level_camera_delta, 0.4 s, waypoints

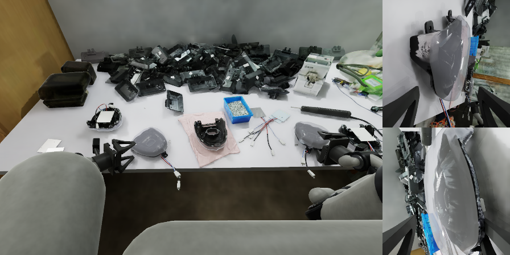R 499 559 482, -8 37 93, 3 93 -37, 66. L -221 563 434, 66 32 68, 23 -95 22, 66. Base. Camera 612, 0 71 70, 100 0 0

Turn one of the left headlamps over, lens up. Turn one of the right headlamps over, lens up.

R500503502492500499508 L500500500500500500501 B500500500
